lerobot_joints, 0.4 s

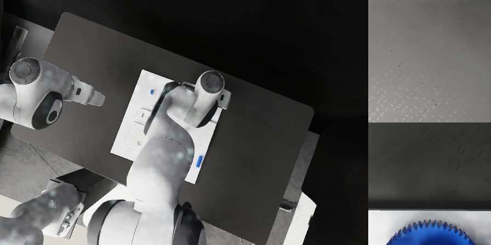R joints 33 43 -24 -109 29 145 35, 608 -154 29, -1 0 -100, 0 -100 0, 32. L joints 6 4 -5 -147 0 150 47, 449 268 142, -1 -1 -100, 0 -100 1, 28. Camera 448 -132 910, 4 2 -100, 35 -94 0
{"right_j1.pos": 32.7, "right_j2.pos": 42.8, "right_j3.pos": -23.8, "right_j4.pos": -108.9, "right_j5.pos": 29.2, "right_j6.pos": 145.1, "right_j7.pos": 35.0, "right_grip.pos": 41, "left_j1.pos": 6.5, "left_j2.pos": 3.7, "left_j3.pos": -4.5, "left_j4.pos": -146.9, "left_j5.pos": 0.2, "left_j6.pos": 150.5, "left_j7.pos": 47.0, "left_grip.pos": 36}

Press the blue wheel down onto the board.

{"right_j1.pos": 32.4, "right_j2.pos": 43.2, "right_j3.pos": -23.7, "right_j4.pos": -108.4, "right_j5.pos": 29.3, "right_j6.pos": 145.5, "right_j7.pos": 34.9, "right_grip.pos": 0, "left_j1.pos": 6.5, "left_j2.pos": 3.7, "left_j3.pos": -4.5, "left_j4.pos": -146.9, "left_j5.pos": 0.2, "left_j6.pos": 150.5, "left_j7.pos": 47.0, "left_grip.pos": 38}
